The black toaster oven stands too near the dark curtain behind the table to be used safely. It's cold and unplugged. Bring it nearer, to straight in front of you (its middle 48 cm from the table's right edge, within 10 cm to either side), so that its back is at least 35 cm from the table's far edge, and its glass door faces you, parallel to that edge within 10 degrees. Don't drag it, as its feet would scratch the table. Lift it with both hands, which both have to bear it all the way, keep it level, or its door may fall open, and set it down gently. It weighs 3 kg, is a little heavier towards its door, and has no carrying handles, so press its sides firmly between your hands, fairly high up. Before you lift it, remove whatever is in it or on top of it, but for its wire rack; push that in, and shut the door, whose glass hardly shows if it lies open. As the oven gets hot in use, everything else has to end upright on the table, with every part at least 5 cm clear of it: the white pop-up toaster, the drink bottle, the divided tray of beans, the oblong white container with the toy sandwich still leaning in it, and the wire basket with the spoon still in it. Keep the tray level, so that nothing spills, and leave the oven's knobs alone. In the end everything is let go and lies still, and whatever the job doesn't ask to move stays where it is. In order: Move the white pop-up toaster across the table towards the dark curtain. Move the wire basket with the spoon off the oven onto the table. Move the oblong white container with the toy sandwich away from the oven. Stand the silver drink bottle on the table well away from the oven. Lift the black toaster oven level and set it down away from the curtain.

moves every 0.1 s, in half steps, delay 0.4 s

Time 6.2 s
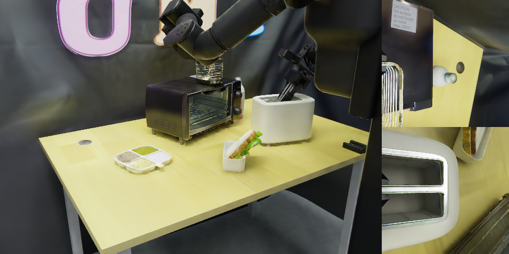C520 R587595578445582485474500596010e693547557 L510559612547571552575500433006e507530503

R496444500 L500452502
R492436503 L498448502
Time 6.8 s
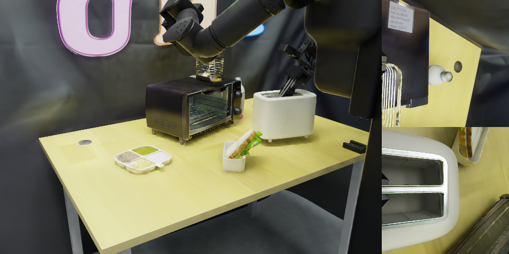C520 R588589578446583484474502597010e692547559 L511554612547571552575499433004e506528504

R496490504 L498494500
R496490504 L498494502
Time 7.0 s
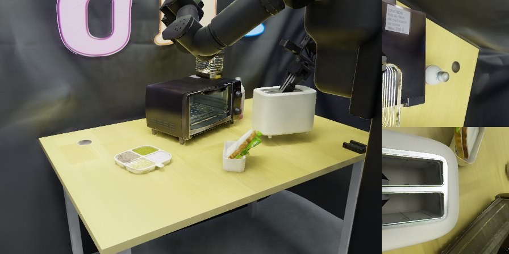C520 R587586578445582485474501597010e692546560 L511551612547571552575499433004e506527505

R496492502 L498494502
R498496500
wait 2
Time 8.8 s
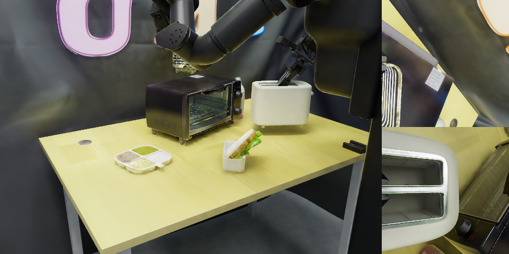C520 R589586603443582498497500600010e687548562 L482543595513571570598500482004e502532491

R505496589502524500490 L428512448500454496497
R507496591502526500490 L422520444500450496497e556526554
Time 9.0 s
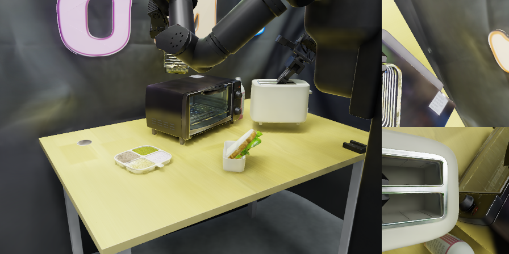C520 R590586612443582503506500600010e684548564 L472543588500571571600500500004e503534490

R505496591502524502490 L416534442500448496497e549520544
R505496589500524502490 L422546448500452494497
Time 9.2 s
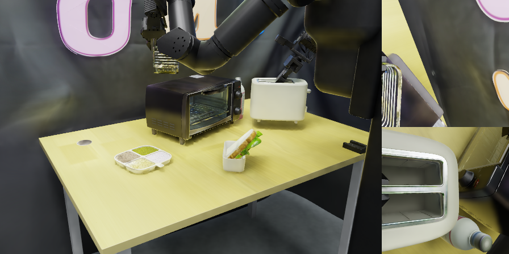C520 R591586620444582508515501599010e681548565 L462541582487571570599502517004e506536491

R505494589500524500490 L429562451500458496497
R505492591502524500490 L433572455502462498497
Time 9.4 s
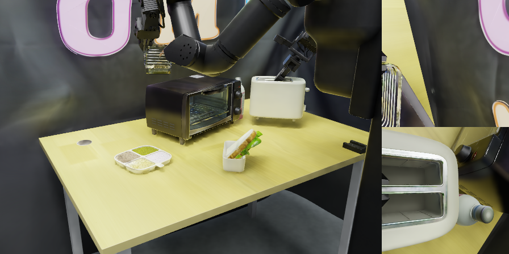C520 R592586629445582513523500597010e678548567 L454542577475570567594502533004e511539496

R505492591502526500490 L449594464502468496497
R505494589502524502490 L460606469502474494497
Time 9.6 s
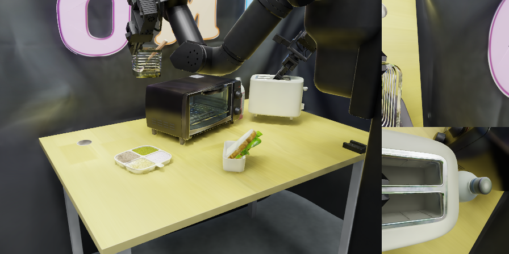C520 R593587637446582518531500595010e674548570 L445545570463571561586502550004e515541500

R504494587500524502490 L468610472500476494497
R505492589500524500490 L468610472500476496497
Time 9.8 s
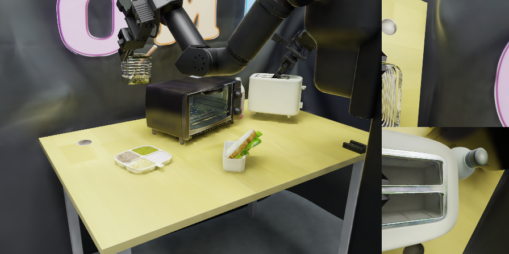C520 R594587648448582523541500591010e669547573 L434552564452570553575502566004e521542504

R505490589502524500490 L466610473500478498497
R503490590502522502490 L464612467498478498497
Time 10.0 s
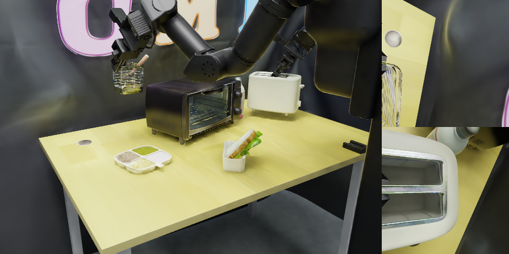C520 R594587655450582527547500588010e665546575 L430560561448570549570502571004e525543507

R502500576500520502490 L466612467498478498497
R501508564500516502490 L466610467498478498497
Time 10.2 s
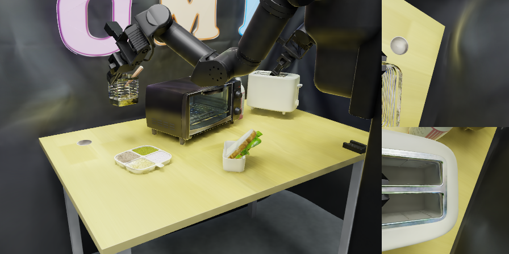C520 R595588663453582531555500584010e660544578 L426570559445570545564500577004e528545508

R499518546500512500490 L476602478500484498497
R499522534500508500490 L483592489502490498497e474502472
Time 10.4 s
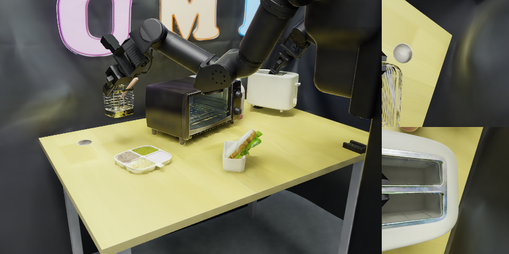C520 R596588672455582535561500579010e655541582 L422581556441570540557500582004e528546506

R497524518 L490568493e472504466
R497524508 L495554484
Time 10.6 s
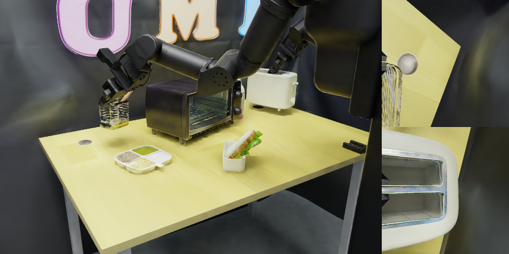C520 R597589679458582538567500575010e651538585 L418592553438570535550501587004e528546506

R496514502502500500514 L500528494496500500524
R496506500500500500514 L502512496498500500524
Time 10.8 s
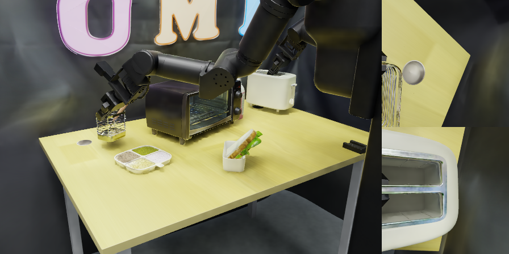C520 R598591683459582539569500572010e648536587 L416602552437570533546499589004e526546505

R498508496498500500511 L504506498498500500519
R502510494 L502504498498500500505
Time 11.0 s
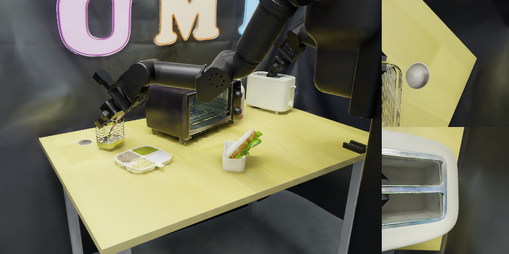C520 R598594685459582540570500571010e647535587 L415608551436570532544499590004e524546502

R503512492 L504506498
R503512492 L504506498
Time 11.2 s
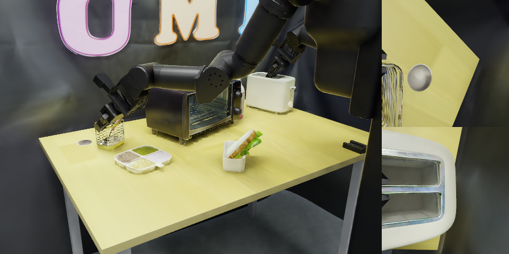C520 R597594685459581541570499571016e646535587 L414610550436570531544500590016e523546501

R502510494 L502504500
R502506496 L502504500
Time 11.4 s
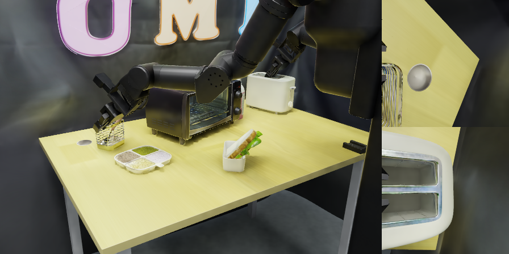C520 R597594686458581541570500571022e646535587 L414610550436570531544500590027e523546501

R500504498
hold
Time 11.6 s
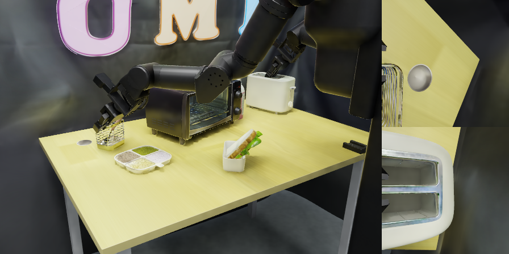C520 R597594686459581541570500571022e646535587 L414610550436570531544500590027e523546501

hold
hold
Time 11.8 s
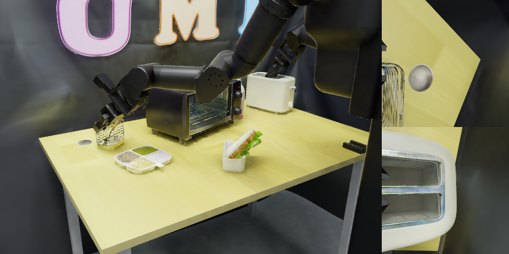C520 R597595685459582540570500571022e646535587 L415611550436571531544501590027e523546501

hold
R502486496 L508476495
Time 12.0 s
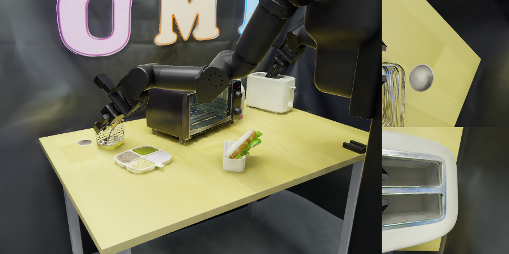C520 R597595685459582540570500571022e646535587 L415611550436571531544501590027e523546501

R506472494 L517452491
R508466495 L525430490
R511468493 L533420486e526526474
R501466482502492500508 L559436482500512500500e531540440
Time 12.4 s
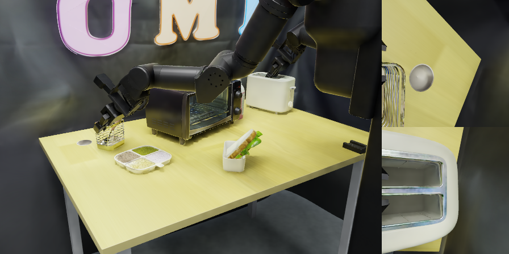C520 R597595685459582540570500571022e646535587 L415610550437571531544501590027e524546501

R496464474502486502508 L582458470496526502500
R488468469502484502515 L607492464494534500500
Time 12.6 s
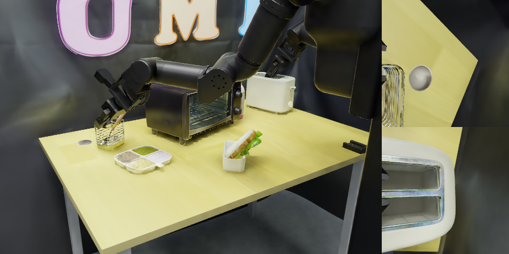C520 R597591684459582540570501571022e647535587 L417604549437571530544501590027e527548501

R484474467502482502511 L617510463492538499500
R473488458504476504522 L623520459490542497500
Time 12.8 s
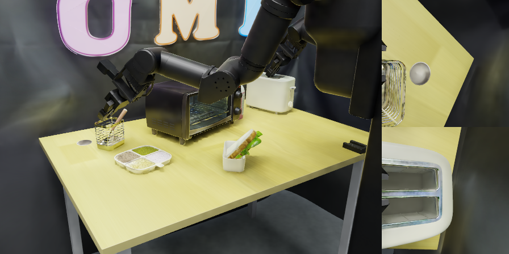C520 R597588682458582540569501572024e649536586 L422596548438571532545499589027e530551498

R465498453504470504517 L623520459492542497500e530516362
R462506449502468504525 L623518459492542497500e524504361
